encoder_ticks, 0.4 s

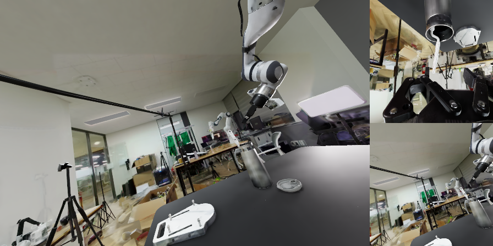R joints -1 17 -12 -116 72 120 -122, 642 31 352, 35 72 -60, -89 46 3, 68. Camera 17 394 330, 98 -4 21, 3 -95 -32
2037,2247,1909,724,2867,3411,662,68

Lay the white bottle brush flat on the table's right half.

2074,2351,1954,795,2927,3489,776,52
